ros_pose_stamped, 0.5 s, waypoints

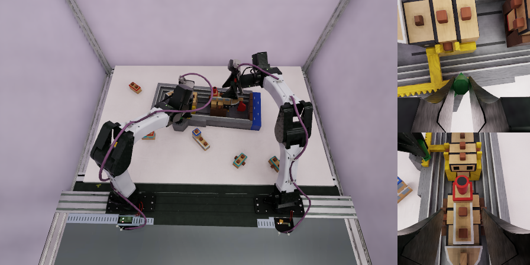R 476 -83 163, 9 93 -35, 100 -9 0, 53. L 404 87 109, 73 -17 -66, -23 -97 0, 18. Camera -168 6 935, 48 2 -88, 2 -100 -2
right_pose: {position: {x: 0.4755, y: -0.0832, z: 0.1628}, orientation: {x: -0.608, y: -0.554, z: -0.422, w: 0.382}}
right_gripper: {position: 0.0533}
left_pose: {position: {x: 0.4042, y: 0.0870, z: 0.1092}, orientation: {x: 0.906, y: -0.103, z: 0.408, w: 0.048}}
left_gripper: {position: 0.0179}

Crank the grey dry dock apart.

right_pose: {position: {x: 0.4757, y: -0.0832, z: 0.1630}, orientation: {x: -0.608, y: -0.553, z: -0.421, w: 0.384}}
right_gripper: {position: 0.0537}
left_pose: {position: {x: 0.4225, y: 0.1476, z: 0.1091}, orientation: {x: 0.906, y: -0.073, z: 0.415, w: 0.032}}
left_gripper: {position: 0.0000}
